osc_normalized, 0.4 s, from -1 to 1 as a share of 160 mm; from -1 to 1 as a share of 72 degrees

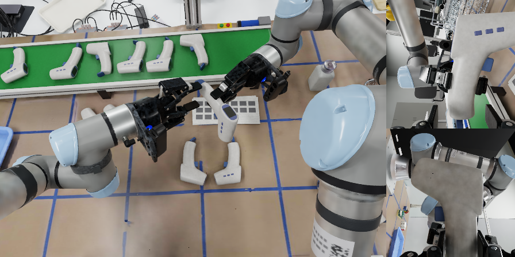R 487 -46 285, -64 75 14, 3 -16 99, 39. L 494 -3 295, 48 -84 -26, -26 15 -95, 59. Camera 178 -13 815, 40 4 -91, -3 -100 -5

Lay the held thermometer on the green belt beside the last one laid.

[0.000, -0.001, -0.002, 0.000, 0.000, 0.000, 1.00, 0.042, -0.073, -0.023, -0.001, 0.000, -0.003, -0.24]
